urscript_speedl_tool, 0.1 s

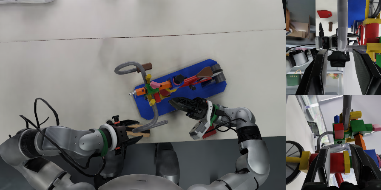R 83 699 85, -94 -19 27, 22 -97 9, 24. L -21 645 2, 71 68 20, -28 2 96, 30. Camera 862, -1 99 15, 100 1 0

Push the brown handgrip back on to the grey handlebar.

speedl(in_tool([0.048, 0.032, -0.112, 0.66, 0.19, -0.33]), a=5) # right
rq_move(112) # right
speedl(in_tool([0.000, 0.000, 0.000, 0.00, 0.00, 0.00]), a=5) # left
rq_move(162) # left
